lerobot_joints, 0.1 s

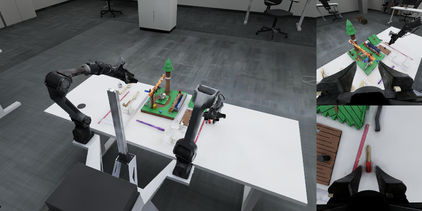R joints -12 119 -63 24 26 -51, 412 -345 17, 26 9 -96, 29 -96 -1, 38. L joints -6 68 -48 -61 37 71, 323 132 277, 63 -57 -53, -68 -73 0, 58. Camera -614 -423 926, 72 31 -62, 38 -92 -1
{"right_j1.pos": -12.3, "right_j2.pos": 118.6, "right_j3.pos": -63.3, "right_j4.pos": 24.4, "right_j5.pos": 25.6, "right_j6.pos": -50.7, "right_grip.pos": 38, "left_j1.pos": -6.4, "left_j2.pos": 68.2, "left_j3.pos": -48.5, "left_j4.pos": -61.2, "left_j5.pos": 36.9, "left_j6.pos": 71.0, "left_grip.pos": 59}

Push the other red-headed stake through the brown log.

{"right_j1.pos": -11.9, "right_j2.pos": 119.2, "right_j3.pos": -63.7, "right_j4.pos": 24.9, "right_j5.pos": 24.9, "right_j6.pos": -51.5, "right_grip.pos": 20, "left_j1.pos": -6.4, "left_j2.pos": 68.2, "left_j3.pos": -48.5, "left_j4.pos": -61.2, "left_j5.pos": 36.9, "left_j6.pos": 71.0, "left_grip.pos": 59}
